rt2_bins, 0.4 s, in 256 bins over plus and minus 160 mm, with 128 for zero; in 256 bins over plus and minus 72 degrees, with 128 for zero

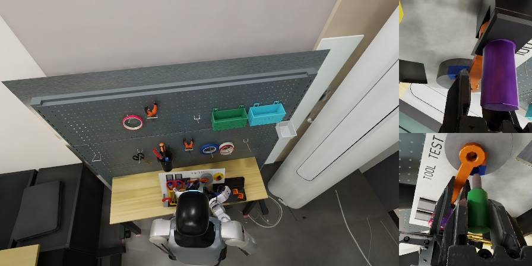R 252 -37 200, 79 41 -47, -29 -42 -86, 19. L 299 2 189, 86 -41 -31, 37 10 92, 14. Camera -149 -17 1328, 57 2 -82, 4 -100 0

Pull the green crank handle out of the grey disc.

0 130 132 126 129 130 131 234 129 128 130 123 127 130 255
